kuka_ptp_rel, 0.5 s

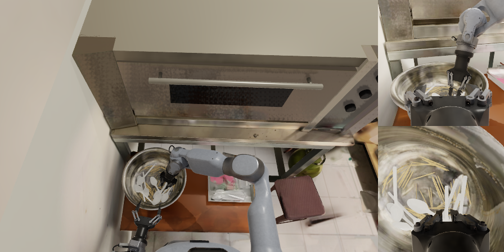R joints -152 -91 85 68 -151 -12 45, 404 163 23, -24 30 -92, -44 -88 -17, 19. L joints 127 -78 -34 -136 -8 -6 0, 298 206 164, 95 -15 -26, -16 -99 -1, 90. Camera 59 50 1316, 50 -1 -87, 1 -100 2

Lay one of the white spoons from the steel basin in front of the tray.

R: PTP_REL {A1 -0.06, A2 -0.02, A3 0.05, A4 -0.18, A5 0.09, A6 -0.16, A7 0.13}
R: GRIP(0.0)
